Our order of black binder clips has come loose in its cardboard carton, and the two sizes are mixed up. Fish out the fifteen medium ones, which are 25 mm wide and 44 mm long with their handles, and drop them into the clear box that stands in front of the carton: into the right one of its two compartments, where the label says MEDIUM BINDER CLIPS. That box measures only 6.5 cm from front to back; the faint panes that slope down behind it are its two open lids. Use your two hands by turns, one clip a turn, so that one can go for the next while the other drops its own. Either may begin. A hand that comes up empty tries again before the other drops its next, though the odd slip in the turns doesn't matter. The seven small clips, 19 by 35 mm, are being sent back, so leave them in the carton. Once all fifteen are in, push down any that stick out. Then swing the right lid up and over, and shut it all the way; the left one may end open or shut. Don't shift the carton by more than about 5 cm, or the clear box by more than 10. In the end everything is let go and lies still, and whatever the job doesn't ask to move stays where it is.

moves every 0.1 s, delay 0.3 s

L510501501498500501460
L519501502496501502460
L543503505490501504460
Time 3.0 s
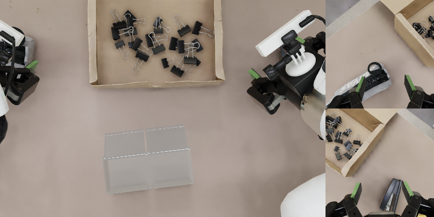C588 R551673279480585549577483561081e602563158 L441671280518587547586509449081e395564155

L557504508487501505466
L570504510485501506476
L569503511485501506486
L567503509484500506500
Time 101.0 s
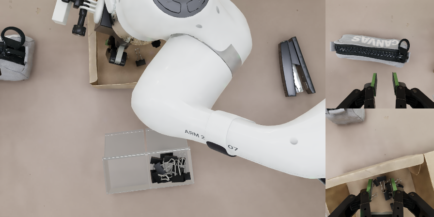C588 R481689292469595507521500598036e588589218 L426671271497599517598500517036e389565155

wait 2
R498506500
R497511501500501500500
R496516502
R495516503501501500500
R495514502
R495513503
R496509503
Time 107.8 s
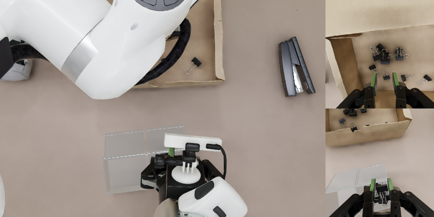C588 R512684236502588547600500495024e589565145 L494688288491600503600509500036e428581199

R519480516496495500500 L498517500
R533469526493491500500 L499515500
R548469538489488500500 L500512500
R552477540487485499500 L499509500
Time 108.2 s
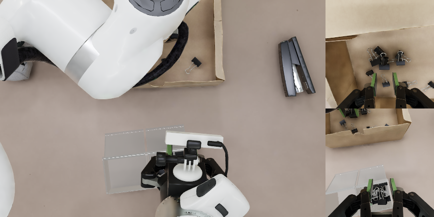C588 R514682238502589546600500497035e591565145 L493695289492600503600508500036e429583200

R555489544486484499500 L499505500
R554495546487484498500 L499503501
R544501539489486498500
R536500534491489498500
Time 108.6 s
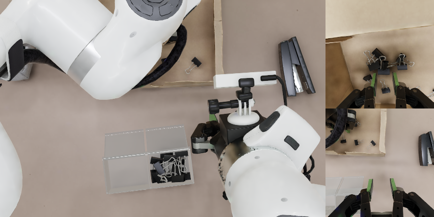C588 R534672254496594533599499514035e601564146 L493699289492600503600508499036e430584202

R520498518494493499500
R509499507497497500500
R499499498
R499500497
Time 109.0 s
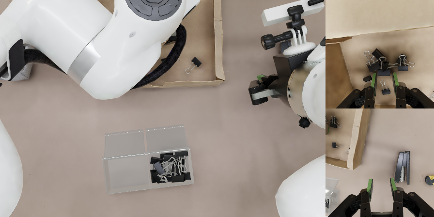C588 R553672270495598518595499532035e603563157 L493700289492600503600508499036e430584202

R499499498
R499499498
R499499498
R499499498
R499499498
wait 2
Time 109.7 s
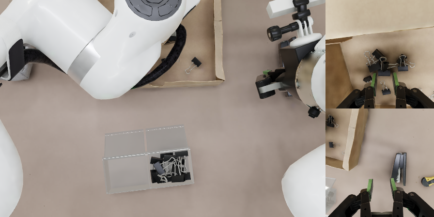C588 R554672271495598517594499533035e602563159 L493700289492600503600508499036e430584202

hold
hold
L500500500500500500463
L500500500500500500463
L500500500500500500466
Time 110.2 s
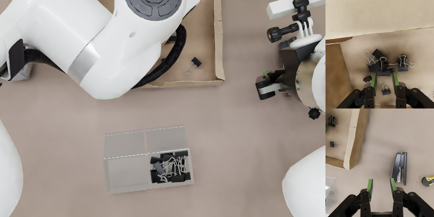C588 R553671270494598517594500533035e603563159 L493700289492600503600508499036e430584202

L500499500500500500476
L500496499495500500476
L500493499490500499476
L501490499478500498490
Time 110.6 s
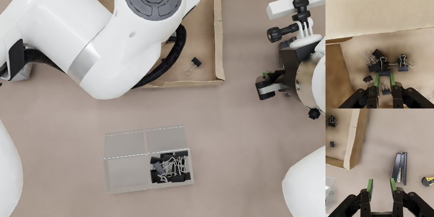C588 R553671270494598517594500533035e603563159 L493700289492600503600508499024e430585202

L501490498470500497490
L503492500474500497490
L504493502483499498490
L506487499495499499490
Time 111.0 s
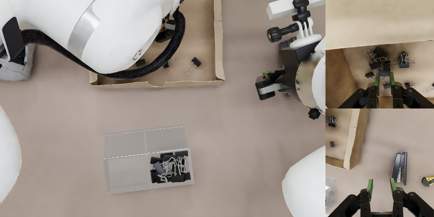C588 R553671270494598517594500533035e603563159 L493698288493599489600507498024e430587206

L506480500502500499490
L509466494513499498490
L512459484521498499490
L514463473527497499490
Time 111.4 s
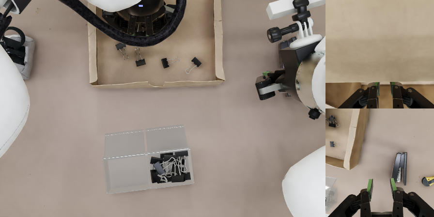C588 R553671270494598517594500533035e603563159 L494693289496593464600504498024e432598215

L512472469527497499490
L508490476520498498490
L504497484513499499490
L500501496505499500490
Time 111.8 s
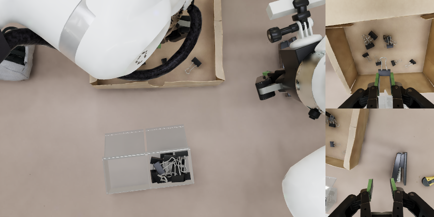C588 R553671270494598517594500533035e603563159 L500677283499600494600502501024e427581199

hold
hold
hold
hold
